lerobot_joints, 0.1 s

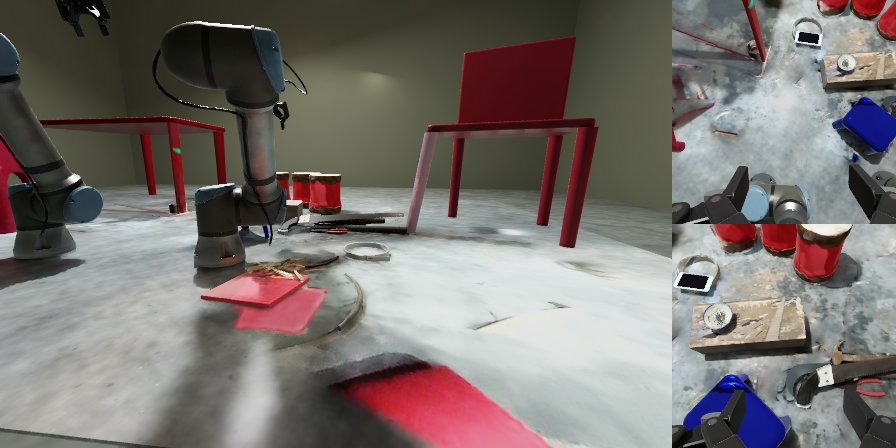R joints -73 -53 -110 -79 84 16, 367 -369 428, 49 1 -87, -2 -100 -2, 87. L joints -94 -68 -45 -136 92 -4, 171 170 709, 38 -1 -93, 0 -100 0, 88. Camera -838 -757 312, 97 10 -21, 11 -99 1
{"right_j1.pos": -73.5, "right_j2.pos": -53.3, "right_j3.pos": -110.3, "right_j4.pos": -79.0, "right_j5.pos": 83.6, "right_j6.pos": 16.1, "right_grip.pos": 100, "left_j1.pos": -94.3, "left_j2.pos": -67.6, "left_j3.pos": -45.3, "left_j4.pos": -136.3, "left_j5.pos": 92.3, "left_j6.pos": -4.0, "left_grip.pos": 100}

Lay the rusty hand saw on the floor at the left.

{"right_j1.pos": -73.5, "right_j2.pos": -53.3, "right_j3.pos": -110.3, "right_j4.pos": -79.0, "right_j5.pos": 83.6, "right_j6.pos": 16.1, "right_grip.pos": 100, "left_j1.pos": -94.2, "left_j2.pos": -67.5, "left_j3.pos": -45.7, "left_j4.pos": -136.1, "left_j5.pos": 92.2, "left_j6.pos": -4.0, "left_grip.pos": 100}
